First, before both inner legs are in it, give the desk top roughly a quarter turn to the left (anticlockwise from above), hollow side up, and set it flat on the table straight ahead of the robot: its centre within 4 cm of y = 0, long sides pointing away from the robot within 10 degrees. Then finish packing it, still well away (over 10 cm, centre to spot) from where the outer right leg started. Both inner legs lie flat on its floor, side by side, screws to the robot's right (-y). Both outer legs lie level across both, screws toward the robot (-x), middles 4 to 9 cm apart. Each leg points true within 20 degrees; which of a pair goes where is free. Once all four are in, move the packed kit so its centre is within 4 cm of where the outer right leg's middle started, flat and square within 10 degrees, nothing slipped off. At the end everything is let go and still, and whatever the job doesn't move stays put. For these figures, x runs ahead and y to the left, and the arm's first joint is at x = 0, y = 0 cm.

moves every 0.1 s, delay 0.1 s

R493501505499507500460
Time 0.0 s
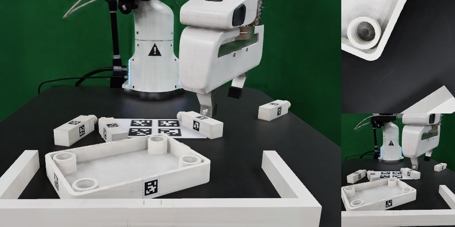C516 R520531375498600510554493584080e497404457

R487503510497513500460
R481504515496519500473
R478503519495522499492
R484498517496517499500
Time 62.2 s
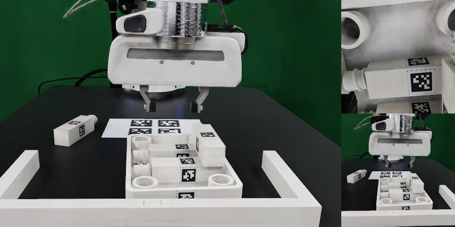C516 R500537385498600501600502501055e495400462

R468491528499505498500
R467491528499505498500
R462492531499506498500
R470492526499504498500
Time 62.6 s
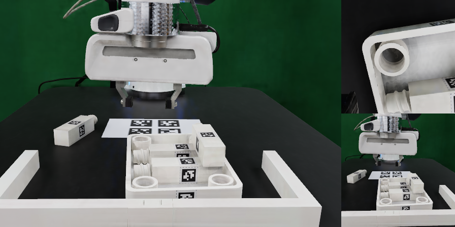C516 R490537392498600502600502494055e492398465

R468492527499505498500
R467492528498505498500
R463492531498506498500
R471492526498505498500
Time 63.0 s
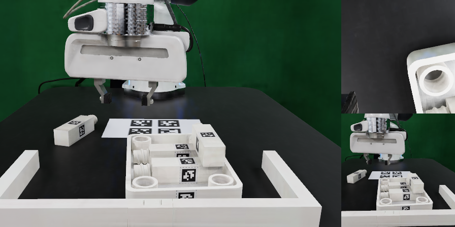C516 R480537398498600502599502488055e489397467

R469491527499505498500
R468491528499506498500
R465492529498506498500
R471492526498505498500
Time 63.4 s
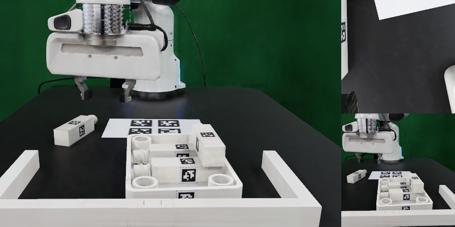C516 R470537404498600502598502482055e486395470

R475492524498504499500
R480492521498503499500
R483492519498503499500
R484492518498502498500
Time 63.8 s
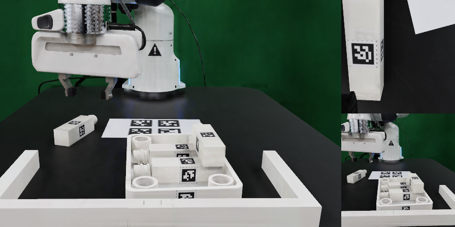C516 R463537409498600502597502477055e484395472

R486492516
R488492515498501498500
R490492513
R492492513498502499500
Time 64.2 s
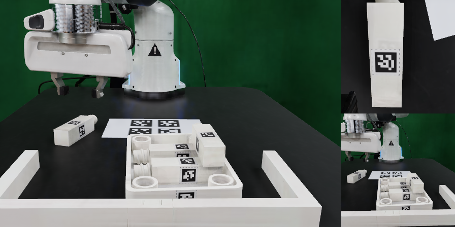C516 R458537412499600502597502475055e482394473

R493492513
R493492513
R495492511
R496492510
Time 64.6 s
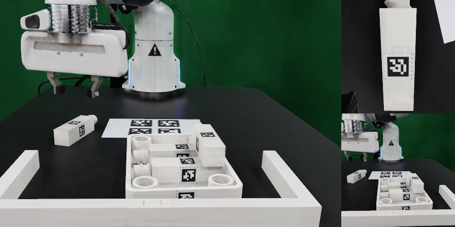C516 R455537414498600502596502473055e482394473

R498492508
R499492508
R500492508
R500492507
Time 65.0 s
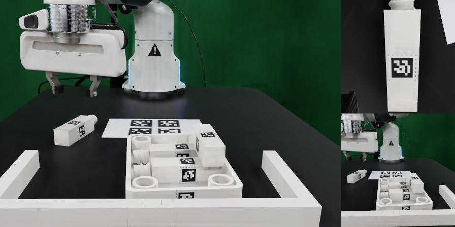C516 R455537414498600502596502473055e481394474

R500493507
R500494505
R501497503
R501499500
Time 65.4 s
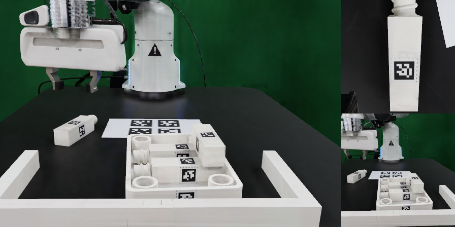C516 R455535416499600500596501473055e481393476

hold
R500502498
R500503498
R500503498
R500503498
R500503498
R500503498
R500503498
R500503498
R500515498
R499528498
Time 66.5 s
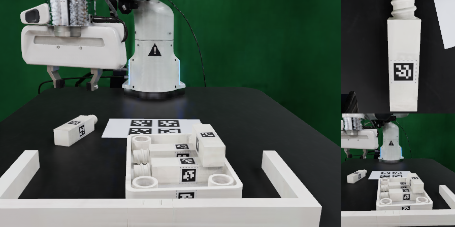C516 R455535417500600500596500473055e481393477

R499526498
R497531499
R496529498
R496527497
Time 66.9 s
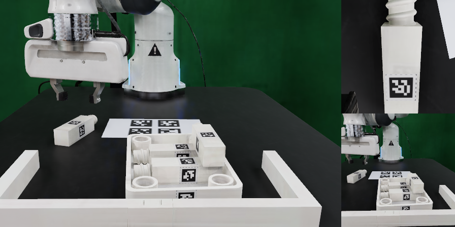C516 R456542417500600500596500473055e480396470

R496520496
R496517496
R497514496
R497512497
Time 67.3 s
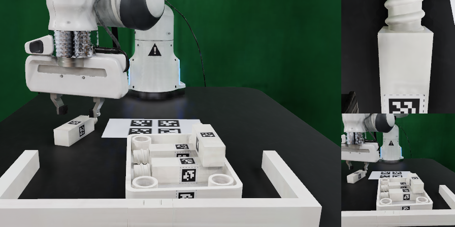C516 R455549417499600501596501473055e478400463

R498511497
R498510498
R498510497
R497510497
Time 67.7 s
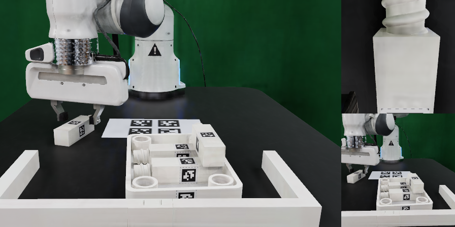C516 R455552417499600501596501473055e477403460

R497508497
R497505498
R498503498
R498501498
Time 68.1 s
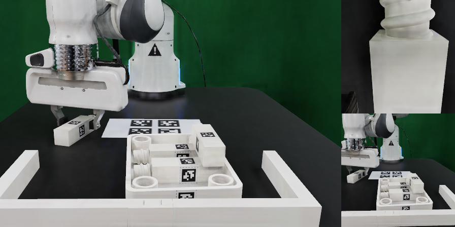C516 R455554417499600501596501473055e476404458

R498500497
R498499497
R498500498
hold
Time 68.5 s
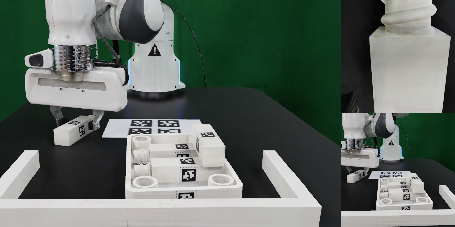C516 R455554416499600500596501473055e475405458

hold
hold
hold
hold
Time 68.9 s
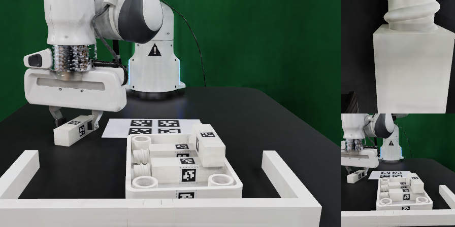C516 R455554416500600500596501473055e475405458

R500500500500500500460
R500500500500500500460
R500499500500500500475
R500499500500500500487
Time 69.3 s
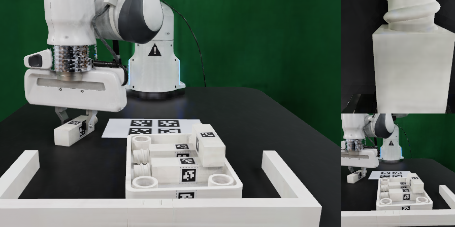C516 R455555416500600500596500473030e475404458

R500499500500500500487
R500499500500500500487
R500480500
R500460500
R502455499
R505455500
R511463502
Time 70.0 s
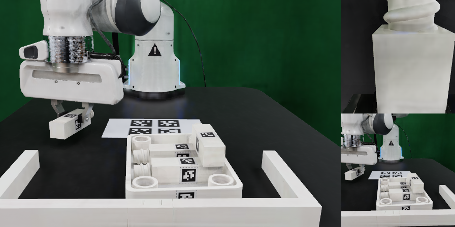C516 R453549414499600500596501474030e477402461

R513473504501500499490
R520481500502498500490
R525486493502496500490
R532488485502494500490
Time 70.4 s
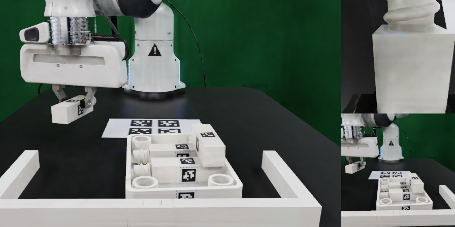C516 R456543412500600499597500475030e480397467

R536489478502493500490
R538489472502492500490
R539490469502492500490
R538491469502492500490
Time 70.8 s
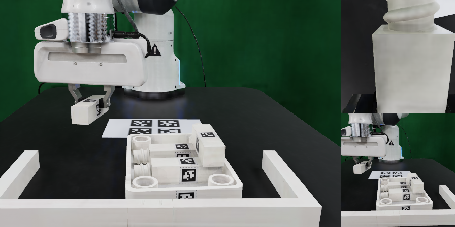C516 R466540405500600499599500484030e484397467

R537494469502493501490
R536496469502493501490
R536498468503492501490
R536499468503492501490
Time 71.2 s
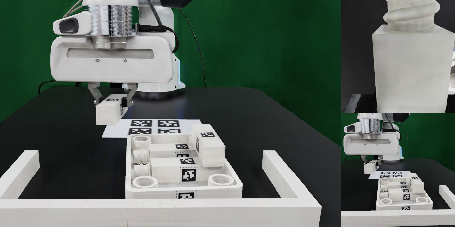C516 R478538395501600498600499493030e488398465

R536499467503492502490
R536499466503493502490
R536499466503493502490
R533499468503493502490
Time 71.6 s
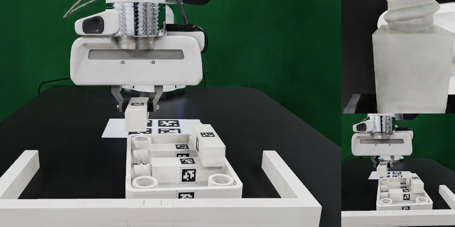C516 R488537386501600498600499501030e491400462

R529500472502494502490
R520500479502495502490
R512502487502497502490
R505502493503499503490
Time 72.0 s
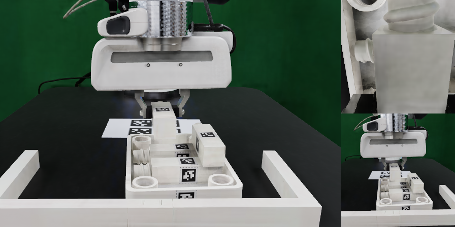C516 R498537377502600498600498509030e494403458

R502502496503499503490
R501502498502500503490
R501504498502500503490
R501507499502500502490
